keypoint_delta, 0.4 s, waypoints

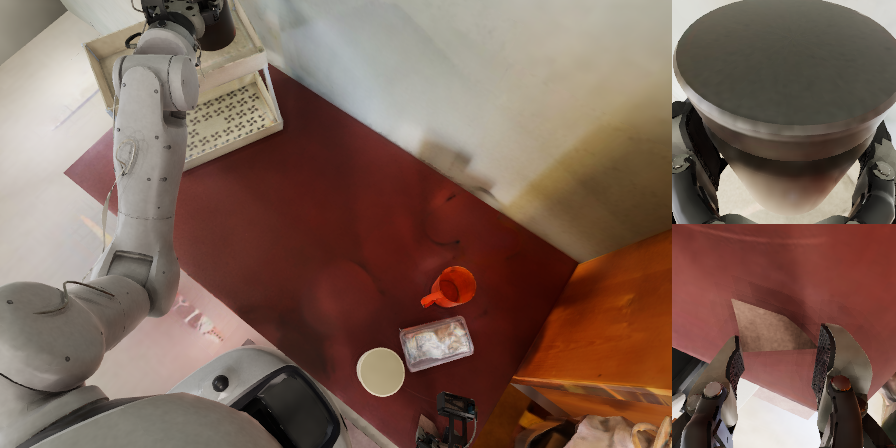R 200 942 -153, -10 94 32, 95 18 -24, 51. L -253 548 620, 2 21 98, 100 0 -2, 95. Camera 966, 0 95 31, 100 0 0

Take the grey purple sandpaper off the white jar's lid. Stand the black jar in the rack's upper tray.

R500500500510502498490498503 L493566512455501501535500497
